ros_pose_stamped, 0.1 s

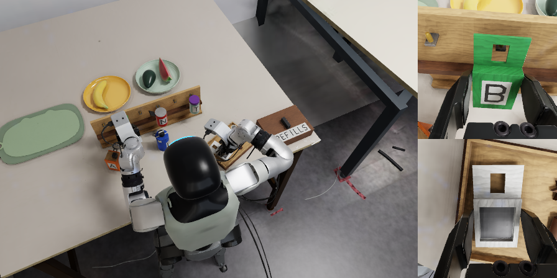R 239 -190 22, 30 21 -93, 54 -84 -1, 45. L 406 121 116, 89 3 -45, 4 -100 -1, 46. Camera -331 101 1104, 49 -21 -84, -38 -93 1
right_pose: {position: {x: 0.2389, y: -0.1898, z: 0.0220}, orientation: {x: -0.943, y: -0.274, z: -0.178, w: 0.059}}
right_gripper: {position: 0.0451}
left_pose: {position: {x: 0.4063, y: 0.1214, z: 0.1163}, orientation: {x: -0.852, y: -0.013, z: -0.524, w: 0.012}}
left_gripper: {position: 0.0457}

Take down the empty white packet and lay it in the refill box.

right_pose: {position: {x: 0.2391, y: -0.1897, z: 0.0221}, orientation: {x: -0.943, y: -0.274, z: -0.178, w: 0.058}}
right_gripper: {position: 0.0000}
left_pose: {position: {x: 0.4074, y: 0.1202, z: 0.1166}, orientation: {x: -0.852, y: -0.012, z: -0.523, w: 0.010}}
left_gripper: {position: 0.0000}
